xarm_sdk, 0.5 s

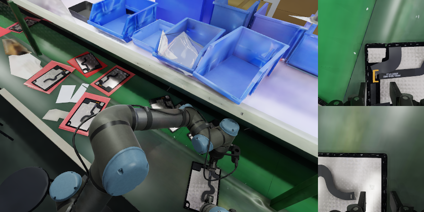R 289 -192 34, 22 8 -97, -92 -32 -24, 37. L 491 -118 35, -17 -6 -98, -93 -33 18, 36. Camera 51 -115 975, 50 37 -78, 59 -80 0
right.set_servo_cartesian([288.8, -191.6, 34.3, -166.3, 0.2, -70.6])
right.set_gripper_position(355)
left.set_servo_cartesian([491.4, -118.2, 35.0, 169.6, 0.2, -70.5])
left.set_gripper_position(347)

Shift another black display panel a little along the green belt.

right.set_servo_cartesian([307.0, -188.0, 35.6, -166.1, 0.2, -68.4])
right.set_gripper_position(351)
left.set_servo_cartesian([502.7, -109.2, 32.9, 169.1, 0.3, -68.3])
